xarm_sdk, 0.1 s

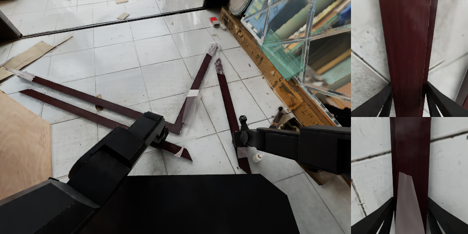R 495 -289 18, 25 0 -97, 2 -100 1, 47. L 493 103 17, 0 0 -100, 92 -39 0, 47. Base. Camera 215 23 752, 50 0 -87, -1 -100 -1
right.set_servo_cartesian([495.1, -288.8, 18.3, 179.5, -14.6, 1.3])
right.set_gripper_position(397)
left.set_servo_cartesian([492.9, 103.1, 16.5, -179.8, 0.1, 67.0])
left.set_gripper_position(397)
base.move(0.0, 0.0, 0.0)

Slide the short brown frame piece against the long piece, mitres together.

right.set_servo_cartesian([494.9, -288.5, 20.1, 179.4, -14.4, 1.3])
right.set_gripper_position(258)
left.set_servo_cartesian([492.9, 103.1, 16.5, -179.7, 0.2, 67.1])
left.set_gripper_position(256)
